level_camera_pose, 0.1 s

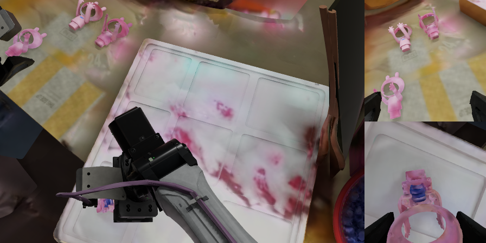R -111 737 224, -44 90 7, -7 -11 99, 59. L -335 675 518, 53 62 57, 56 25 -79, 85. Camera 814, 0 89 46, 100 0 0
R472684306456590507493489599059 L416669380553562557556525421085

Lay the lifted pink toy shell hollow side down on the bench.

R472677305452588507497491600046 L426661371566548557541540418086
